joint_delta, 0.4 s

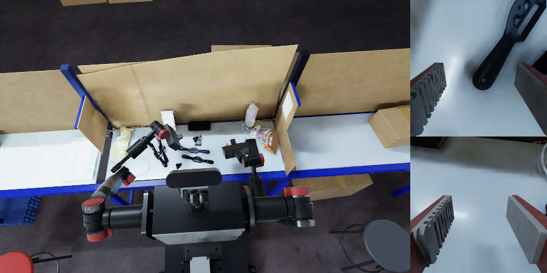R joints 108 -96 -99 -105 -4 77 0, 467 -200 95, 72 10 -69, 15 -99 2, 42. L joints -131 -90 142 -75 -39 82 19, 513 116 62, 12 -32 -94, -94 -34 0, 55. Camera -181 -31 1321, 50 -1 -86, -6 -100 -2

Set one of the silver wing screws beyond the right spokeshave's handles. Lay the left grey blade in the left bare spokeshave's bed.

R653407468749449441533498 L600500498346709571107501
